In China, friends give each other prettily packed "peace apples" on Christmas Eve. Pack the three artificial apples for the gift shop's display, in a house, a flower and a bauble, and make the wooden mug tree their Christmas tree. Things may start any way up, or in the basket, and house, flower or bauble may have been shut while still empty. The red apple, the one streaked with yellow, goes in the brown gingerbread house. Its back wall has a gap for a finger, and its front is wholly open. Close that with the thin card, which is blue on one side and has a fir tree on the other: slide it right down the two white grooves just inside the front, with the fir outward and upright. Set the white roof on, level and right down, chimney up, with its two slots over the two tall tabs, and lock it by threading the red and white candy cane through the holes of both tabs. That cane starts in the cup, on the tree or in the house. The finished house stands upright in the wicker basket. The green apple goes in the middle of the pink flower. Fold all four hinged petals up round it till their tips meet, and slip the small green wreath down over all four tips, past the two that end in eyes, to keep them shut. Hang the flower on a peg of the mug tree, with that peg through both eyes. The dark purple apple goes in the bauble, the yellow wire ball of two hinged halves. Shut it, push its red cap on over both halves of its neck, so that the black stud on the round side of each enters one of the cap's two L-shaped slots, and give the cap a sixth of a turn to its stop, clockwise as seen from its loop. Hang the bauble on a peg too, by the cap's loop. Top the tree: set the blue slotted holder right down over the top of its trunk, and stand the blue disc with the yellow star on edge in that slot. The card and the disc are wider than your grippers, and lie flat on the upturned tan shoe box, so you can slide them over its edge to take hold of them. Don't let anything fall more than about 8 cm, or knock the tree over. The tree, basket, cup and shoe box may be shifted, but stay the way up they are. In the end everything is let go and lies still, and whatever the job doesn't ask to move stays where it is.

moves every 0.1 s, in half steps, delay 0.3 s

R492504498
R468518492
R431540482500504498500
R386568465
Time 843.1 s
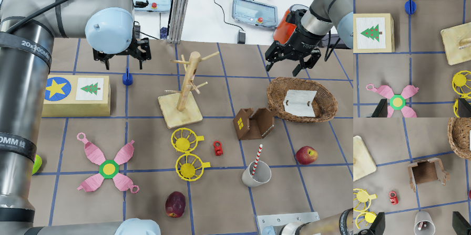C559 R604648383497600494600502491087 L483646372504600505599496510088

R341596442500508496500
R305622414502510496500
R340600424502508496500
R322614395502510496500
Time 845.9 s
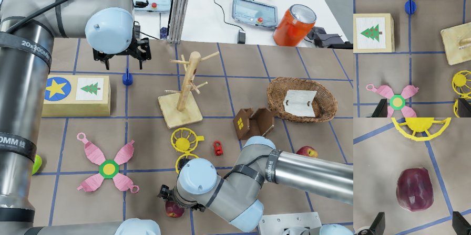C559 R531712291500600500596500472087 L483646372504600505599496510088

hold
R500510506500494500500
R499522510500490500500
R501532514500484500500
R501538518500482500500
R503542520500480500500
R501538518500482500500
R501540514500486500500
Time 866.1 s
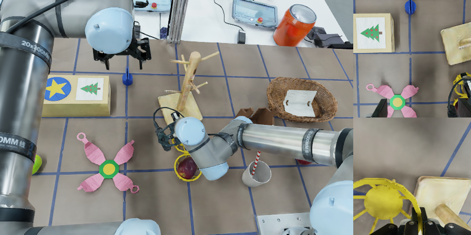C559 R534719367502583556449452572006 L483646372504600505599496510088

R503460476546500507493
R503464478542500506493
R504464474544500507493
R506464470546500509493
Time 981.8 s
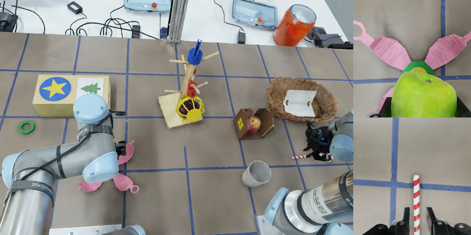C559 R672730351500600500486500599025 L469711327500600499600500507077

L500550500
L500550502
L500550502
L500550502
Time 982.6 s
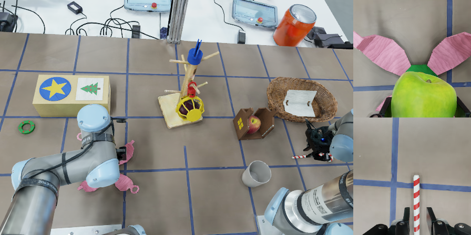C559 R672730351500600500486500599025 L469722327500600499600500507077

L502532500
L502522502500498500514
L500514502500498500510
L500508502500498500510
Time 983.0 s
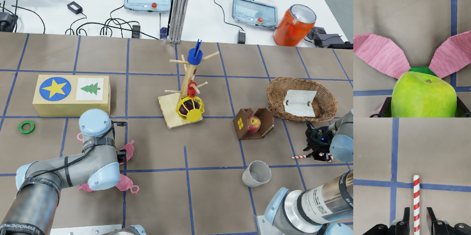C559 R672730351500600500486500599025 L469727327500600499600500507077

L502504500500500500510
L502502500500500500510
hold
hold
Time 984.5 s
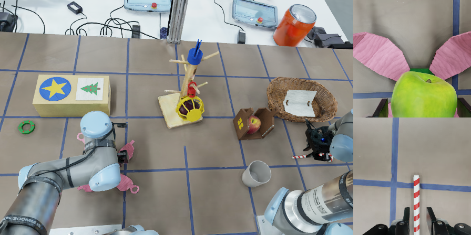C559 R672730351500600500486500599025 L469729327500600499600500507086

L498450502
L498458502
L500458502
L500456502
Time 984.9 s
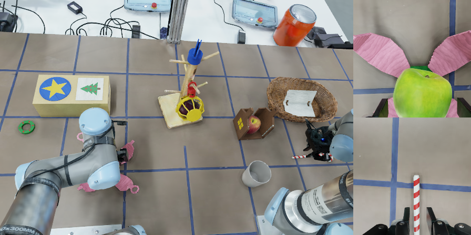C559 R672730351500600500486500599025 L469723327500600499600500507086

L500454502
L500450500
L500450500
L500448500
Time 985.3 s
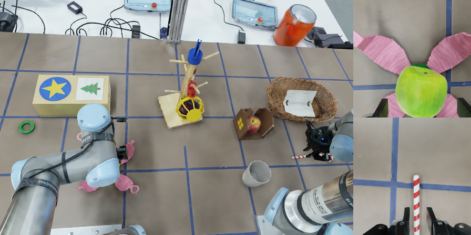C559 R672730351500600500486500599025 L469719327500600499600500507086

L500458500
L500468502
L500480502
L498488502
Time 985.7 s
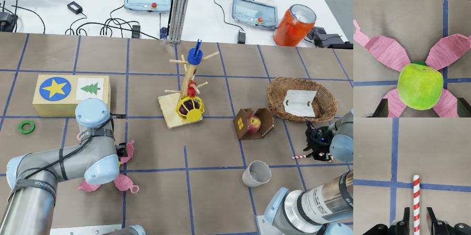C559 R672730351500600500486500599025 L469712327500600499600500507086

L498494500
L498496500
hold
hold
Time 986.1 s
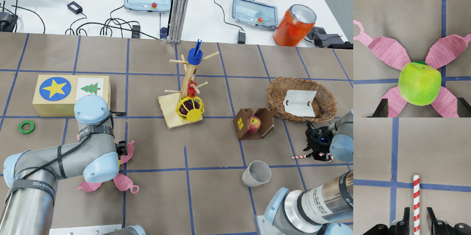C559 R672730351500600500486500599025 L469711327500600499600500507086

hold
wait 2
L490500499500492500471
L478500497500486500471
L466500496500478500471
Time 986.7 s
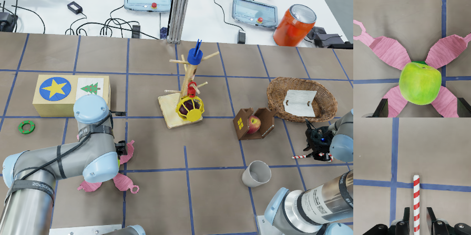C559 R672730351500600500486500599025 L469710327500600499600500507086

L458502494500474500490
L458502492500474500481
L456502491500474500468
L456502491500474500472
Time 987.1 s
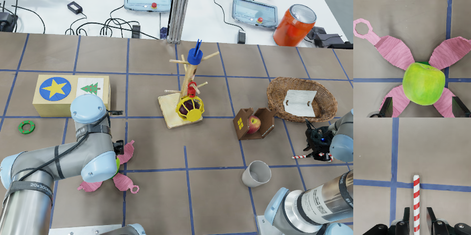C559 R672730351500600500486500599025 L466710327500600500599500513061

L454502491500472500472
L454502491500472500472
L456502491500474500482
L457504489500472500476
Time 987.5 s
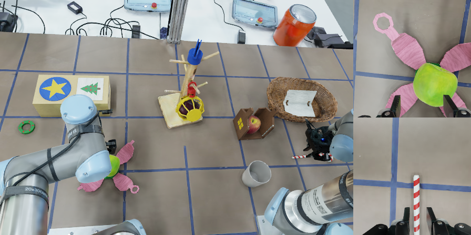C559 R672730351500600500486500599025 L460710326500600500597500524047

L457504489500472500479
L455506487498470500479
L461506490498474500479
L463510484498474500481
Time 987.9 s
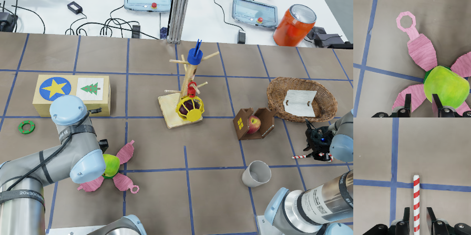C559 R672730351500600500486500599025 L454710325500600500593500537025

L467516480496474500492
L469520476496476500492
L476524473496476500492
L480528469496478500500
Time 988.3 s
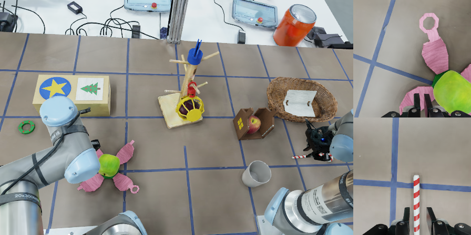C559 R672730351500600500486500599025 L450711324500600499589500546009

L484530467494480500500
L486532465494480500500
L486534465494480500500
L486534463494480500500
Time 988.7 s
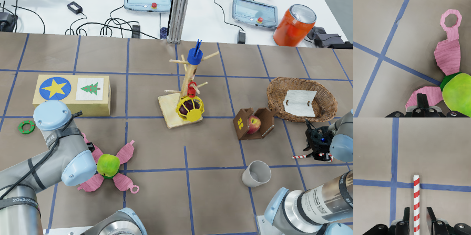C559 R672730351500600500486500599025 L447714320500600497584501555000

L488530467494484500500
L490530467494484500500
L490530467494484500500
L490532467494482500500
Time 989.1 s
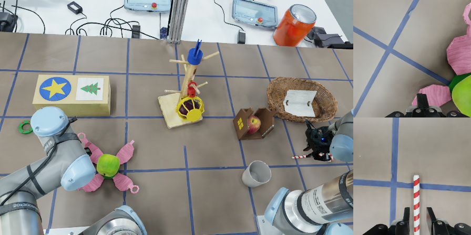C559 R672730351500600500486500599025 L445718316501600495579503561000

L488532465494482500500
L488534465494482500500
L488534463494482500500
L490532467494484500500
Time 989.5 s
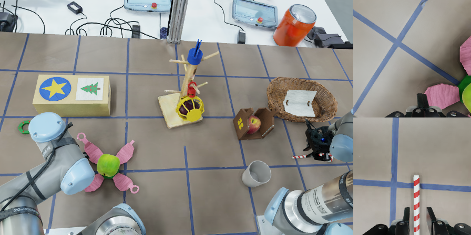C559 R672730351500600500486500599025 L443721312501600493574504567000

L494530466494484500500
L496528462492484498500
L500526462490486497500
L508520460488488497500
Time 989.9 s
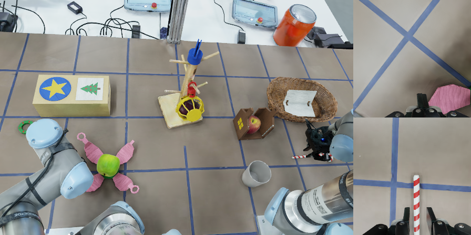C559 R672730351500600500486500599025 L442725308502600490570506572000

L518514461484492497500
L522510465484496497500
L529504480490498499500
L534500494
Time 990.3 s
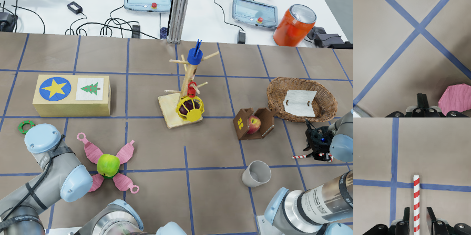C559 R672730351500600500486500599025 L442727304503599486566509575000

L534498504500500502500
L531488512
L525478516504500502500
L523468517506500502500
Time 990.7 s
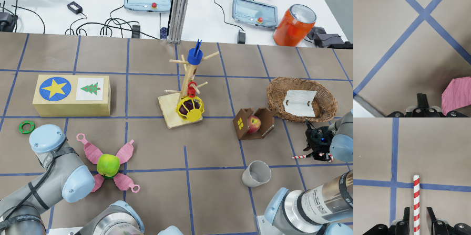C559 R672730351500600500486500599025 L446728302504598483565511575000

L521462519508500502500
L521460519508500502500
L519460519508500502500
L521462523508500502500
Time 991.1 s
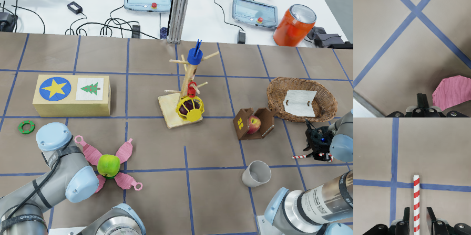C559 R672730351500600500486500599025 L448725304502599484565510575000

L523466525510500503500
L526468528510500503500
L528470530512500503500
L528470530512500501500
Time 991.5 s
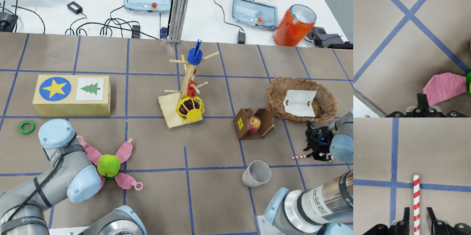C559 R672730351500600500486500599025 L451720306501599488565509575000

L523478523510500501500
L525482526508502500500
L526486528508502500500
L528488530508500500500
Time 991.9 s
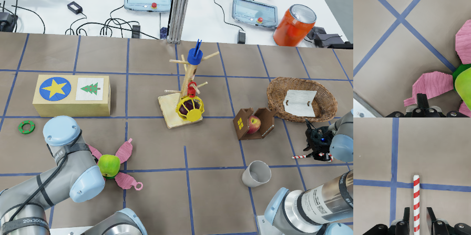C559 R672730351500600500486500599025 L454716310500600493565505576000

L528488532510500501500
L526490530510500501500
L524490529508500500500
L523492525506500500500
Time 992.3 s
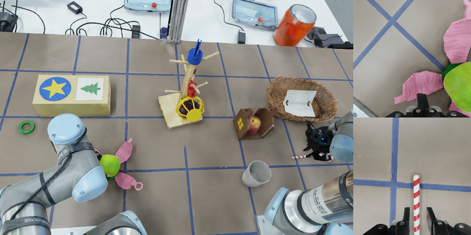C559 R672730351500600500486500599025 L456715313500600496565503576000

L521494523
L519496521
L517498519
L517500517
